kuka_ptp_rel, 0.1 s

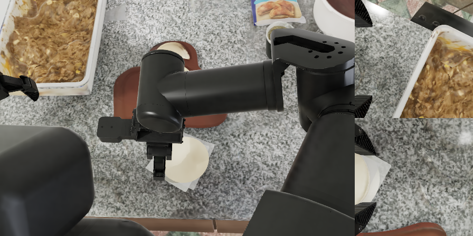R joints -73 -26 100 -112 -64 71 0, 299 -23 10, 0 15 -99, 100 0 0, 78. L joints -88 77 -103 -119 152 17 70, 385 318 143, 16 8 -98, 42 -91 -1, 105. Camera 21 -178 862, 41 12 -90, 4 -99 -12

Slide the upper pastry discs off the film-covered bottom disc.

R: PTP_REL {A1 -0.89, A2 -2.74, A3 1.32, A4 -1.83, A5 1.42, A6 -1.31, A7 1.34}
R: GRIP(77.6)
